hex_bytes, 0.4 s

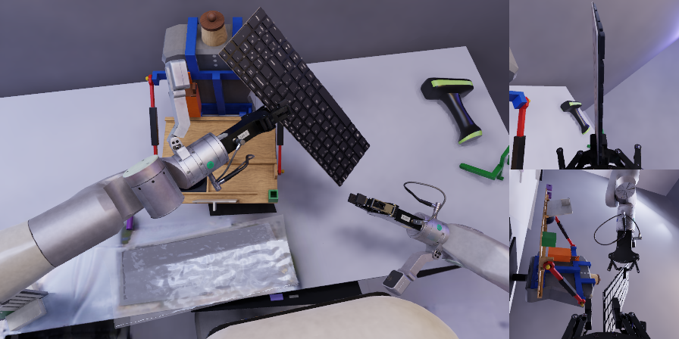R 212 678 219, -91 -28 30, 19 -93 -32, 25. L 48 522 341, 78 7 62, 44 -76 -47, 4. Camera 848, 0 92 39, 100 0 0

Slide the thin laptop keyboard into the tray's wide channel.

6138D58C45D85048B79F39AF8CB84E96FB867ECFFF
